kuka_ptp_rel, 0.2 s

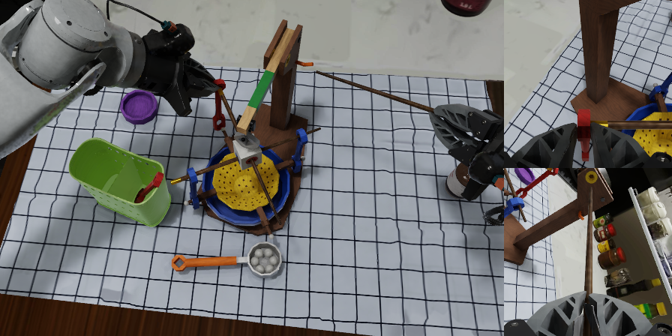R joints -39 13 20 -124 21 -15 6, 432 -243 274, 72 60 -35, 54 -18 82, 5. L joints 25 -38 -25 -94 -45 45 -37, 515 88 192, 33 -60 -73, -89 -45 -4, 9. Camera 88 -12 806, 42 3 -91, 8 -100 0

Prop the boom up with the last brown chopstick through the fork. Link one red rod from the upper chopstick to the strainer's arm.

R: GRIP(0.0)
L: PTP_REL {A1 0.47, A2 0.32, A3 -0.24, A4 -1.16, A5 -0.36, A6 0.39, A7 0.76}
L: GRIP(0.0)
